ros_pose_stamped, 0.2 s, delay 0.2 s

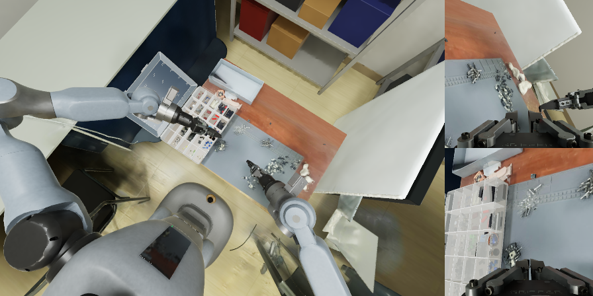R 417 -54 144, 27 62 -73, 8 -78 -63, 4. L 431 103 177, 22 -91 -36, -45 -42 79, 13. Camera 297 -17 896, 14 11 -98, 58 -82 -1
right_pose: {position: {x: 0.4171, y: -0.0535, z: 0.1437}, orientation: {x: -0.931, y: 0.006, z: -0.144, w: 0.335}}
right_gripper: {position: 0.0036}
left_pose: {position: {x: 0.4306, y: 0.1027, z: 0.1773}, orientation: {x: 0.813, y: -0.136, z: 0.222, w: 0.520}}
left_gripper: {position: 0.0128}

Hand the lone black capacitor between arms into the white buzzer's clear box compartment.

right_pose: {position: {x: 0.4327, y: -0.0195, z: 0.1575}, orientation: {x: -0.876, y: -0.074, z: -0.185, w: 0.440}}
right_gripper: {position: 0.0000}
left_pose: {position: {x: 0.4305, y: 0.0786, z: 0.1694}, orientation: {x: 0.813, y: -0.138, z: 0.221, w: 0.520}}
left_gripper: {position: 0.0121}
